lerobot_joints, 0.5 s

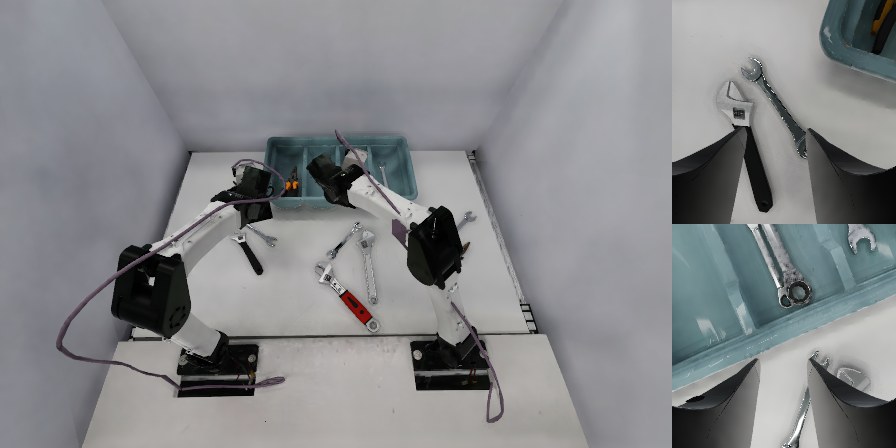R joints 40 125 111 -50 40 53, 441 -47 127, 68 -27 -69, -38 -92 -1, 40. L joints -20 93 67 -30 -29 -27, 383 241 120, 62 28 -73, 31 -94 -10, 51. Camera -109 9 852, 53 -2 -85, -2 -100 1
{"right_j1.pos": 40.2, "right_j2.pos": 125.0, "right_j3.pos": 111.1, "right_j4.pos": -49.7, "right_j5.pos": 39.7, "right_j6.pos": 53.0, "right_grip.pos": 43, "left_j1.pos": -19.7, "left_j2.pos": 93.0, "left_j3.pos": 67.2, "left_j4.pos": -30.4, "left_j5.pos": -28.6, "left_j6.pos": -26.7, "left_grip.pos": 55}

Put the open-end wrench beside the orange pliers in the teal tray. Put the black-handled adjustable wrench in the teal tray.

{"right_j1.pos": 46.5, "right_j2.pos": 126.1, "right_j3.pos": 110.8, "right_j4.pos": -69.6, "right_j5.pos": 43.3, "right_j6.pos": 82.0, "right_grip.pos": 42, "left_j1.pos": -21.0, "left_j2.pos": 80.6, "left_j3.pos": 46.9, "left_j4.pos": -17.1, "left_j5.pos": -39.7, "left_j6.pos": -35.3, "left_grip.pos": 54}
